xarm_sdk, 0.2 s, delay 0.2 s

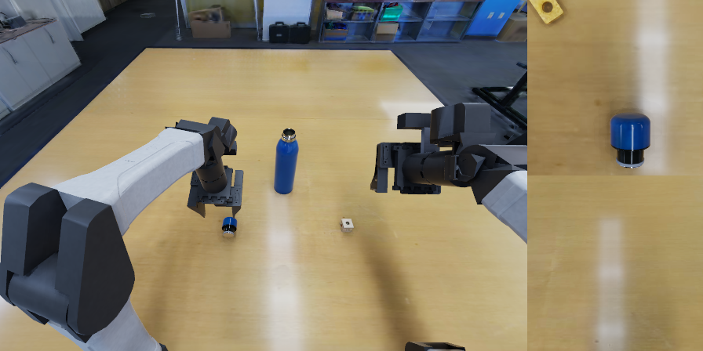R 330 -252 213, 71 1 -71, -1 -100 -2, 74. L 319 152 121, 23 1 -97, -2 -100 -1, 73. Camera -14 43 617, 69 -1 -73, -1 -100 1
right.set_servo_cartesian([330.2, -252.0, 212.6, -178.3, -44.9, -1.7])
right.set_gripper_position(848)
left.set_servo_cartesian([318.6, 152.3, 121.3, -179.3, -13.1, -1.0])
left.set_gripper_position(839)

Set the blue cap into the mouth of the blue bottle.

left.set_servo_cartesian([312.7, 140.1, 101.9, -179.8, -7.8, -0.9])
